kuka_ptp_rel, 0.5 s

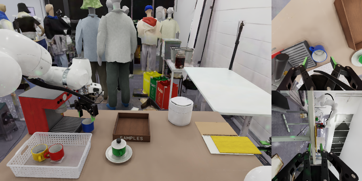R joints -57 73 9 -55 48 54 134, 475 -692 5, 3 100 1, 0 -1 100, 34. L joints -29 12 14 -111 -3 124 15, 577 245 86, -1 1 -100, -48 -88 0, 82. Camera -240 -25 624, 92 0 -40, 1 -100 1

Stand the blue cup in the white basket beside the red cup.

R: GRIP(34.0)
L: PTP_REL {A1 0.23, A2 1.38, A3 -0.34, A4 -1.41, A5 -0.44, A6 2.81, A7 0.21}
L: GRIP(82.0)
